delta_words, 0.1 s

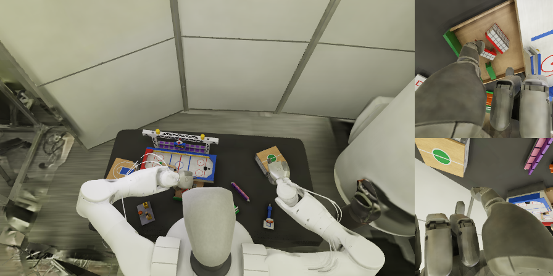R 333 1103 530, 9 86 49, -14 50 -85, 21, tips -48 -75 196, -44 -102 195, -28 -73 99, -8 -77 94, 10 -84 84. L -94 1251 499, -8 95 31, 96 -1 29, 57, tips -57 60 197, -54 127 196, -28 77 99, -7 79 94, 11 85 83. Camera 1320, 2 84 54, 100 -2 0

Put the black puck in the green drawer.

R right 0 open 2t500499500i500500500r500500500 L right 30 up 37 near 3 tipnear 4 ccw 13 tipright 4 open 2r500500500
